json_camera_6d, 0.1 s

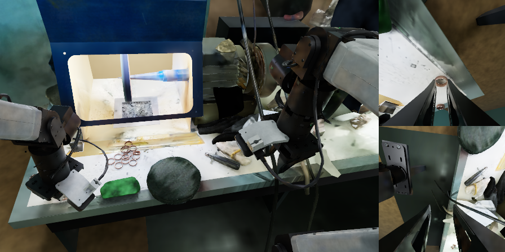R 181 72 476, -7 74 67, -33 -65 68, 44. L -318 169 569, -21 70 68, -41 57 -71, 22. Camera 549, 9 -73 -67
{"right": {"position": [0.181, 0.072, 0.476], "rotation": [-0.942, 0.171, -0.290, -0.328, -0.654, 0.681], "gripper": 0.044}, "left": {"position": [-0.318, 0.169, 0.569], "rotation": [0.888, 0.429, -0.169, -0.411, 0.573, -0.709], "gripper": 0.022}}

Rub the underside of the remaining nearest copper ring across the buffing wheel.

{"right": {"position": [0.181, 0.072, 0.477], "rotation": [-0.942, 0.171, -0.290, -0.329, -0.654, 0.682], "gripper": 0.044}, "left": {"position": [-0.307, 0.145, 0.547], "rotation": [0.887, 0.428, -0.173, -0.414, 0.570, -0.710], "gripper": 0.018}}
